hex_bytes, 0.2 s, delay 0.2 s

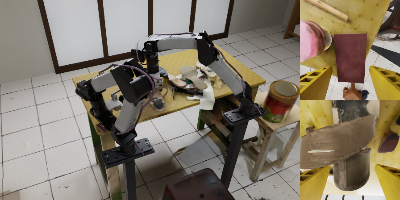R 23 811 1156, 7 99 12, -98 9 -17, 88. L -197 846 902, 11 97 23, 69 9 -72, 72. Camera 874, 0 62 78, 100 0 0

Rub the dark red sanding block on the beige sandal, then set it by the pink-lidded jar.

82A7026637767D791E11486D73761C8437F9810000
